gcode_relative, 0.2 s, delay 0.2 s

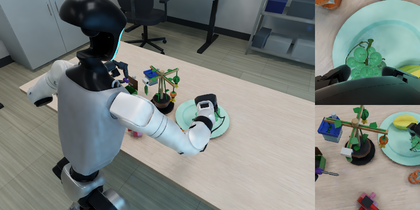R 362 -167 67, 6 -3 -100, 63 78 1, 50, tips -36 53 134, -38 111 127, -59 42 53. L 217 159 184, 28 -81 -52, 83 -7 55, 13, tips 23 74 116, 24 95 119, 54 44 49. Camera -220 -413 694, 55 48 -68, 66 -75 0

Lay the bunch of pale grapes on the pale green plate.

T1 G91 G1 X1.8 Y0.1 Z-7.3 A0.0 B0.0 C0.0 S3.8
T2 G91 G1 X0.0 Y0.0 Z0.0 A0.0 B0.0 C0.0 S0.0
